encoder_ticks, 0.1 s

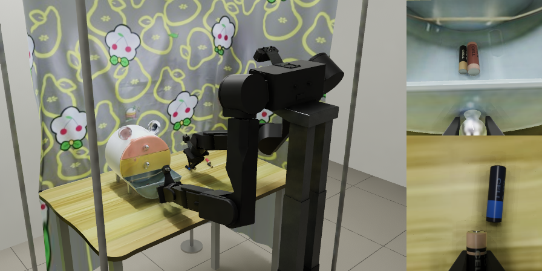R joints -35 -4 47 -57 -27 -45 58, 531 -16 45, 42 -4 -90, -8 -100 1, 13. L joints -11 -12 1 89 10 -10 -9, 401 247 51, 92 -14 -36, -15 -99 0, 17. Camera -940 1160 878, 72 -61 -34, -65 -76 0
1653,1999,2581,1401,1746,1542,2709,13,1924,1916,2063,3059,2160,1935,1944,17

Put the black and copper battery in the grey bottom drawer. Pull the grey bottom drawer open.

1650,1998,2581,1388,1748,1541,2709,0,1902,1908,2068,3074,2162,1930,1950,7
